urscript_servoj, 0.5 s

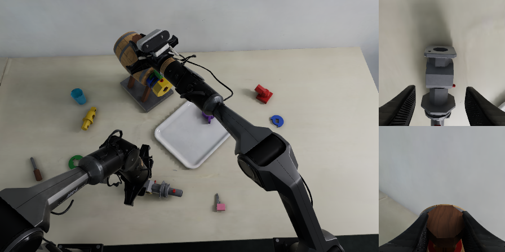R joints 36 141 -122 -36 -8 36, 563 128 263, 76 65 -10, 65 -76 0, 33. L joints -35 96 -50 -8 48 -107, 210 124 79, -1 -8 -100, 97 -24 0, 53. Camera 2 -4 857, 44 -1 -90, -3 -100 0
servoj([0.6238, 2.4576, -2.1329, -0.6280, -0.1422, 0.6262]) # right
rq_move(172) # right
servoj([-0.6164, 1.6673, -0.8705, -0.1386, 0.8394, -1.8758]) # left
rq_move(119) # left

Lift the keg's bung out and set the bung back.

servoj([0.6254, 2.4567, -2.1030, -0.5015, -0.1674, 0.5000]) # right
rq_move(205) # right
rq_move(117) # left
